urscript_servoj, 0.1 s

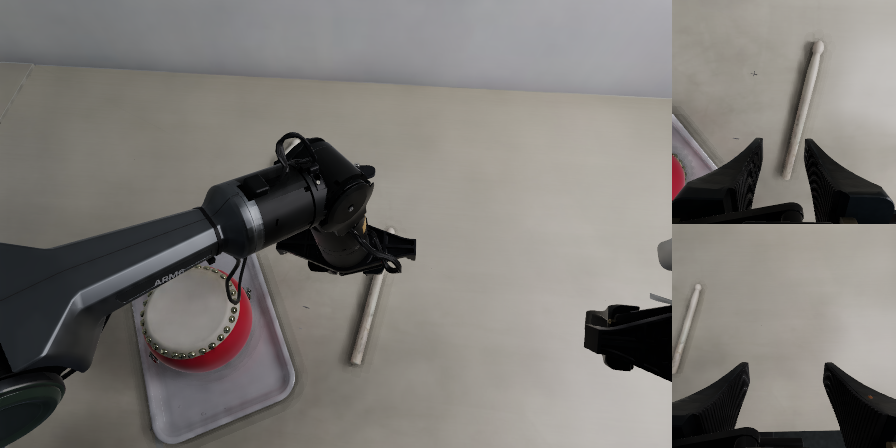R joints 0 54 -44 1 59 -3, 212 -310 212, 46 0 -89, -1 -100 -1, 68. L joints -46 117 -92 -4 61 -43, 299 -25 104, 8 -13 -99, -2 -99 13, 38. Camera 82 -23 619, 47 4 -88, 9 -100 0
servoj([0.0069, 0.9379, -0.7656, 0.0177, 1.0228, -0.0500]) # right
rq_move(72) # right
servoj([-0.8043, 2.0503, -1.6016, -0.0766, 1.0580, -0.7550]) # left
rq_move(153) # left

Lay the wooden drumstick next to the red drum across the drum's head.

servoj([0.0195, 0.9383, -0.7696, 0.0042, 1.0071, -0.0391]) # right
rq_move(74) # right
servoj([-0.8543, 2.1022, -1.6797, -0.0421, 1.1119, -0.7399]) # left
rq_move(157) # left
